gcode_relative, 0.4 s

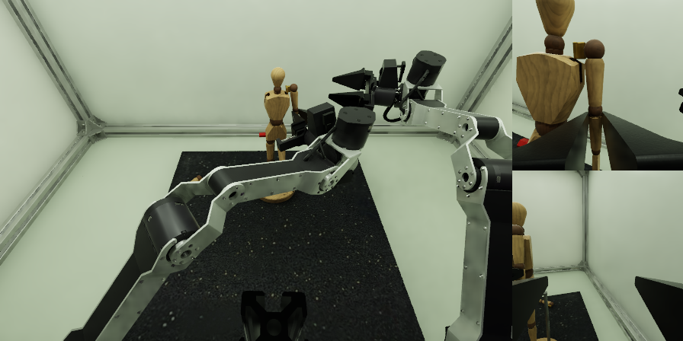R 562 -166 275, 27 96 0, 96 -27 0, 87. L 469 -63 259, 93 36 -4, 37 -92 14, 13. Camera -44 9 591, 70 4 -71, 3 -100 -3

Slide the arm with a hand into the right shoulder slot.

T1 G91 G1 X0.0 Y0.0 Z0.0 A0.0 B0.0 C0.0 S87.4
T2 G91 G1 X0.0 Y0.0 Z0.1 A0.0 B0.0 C-0.4 S0.0
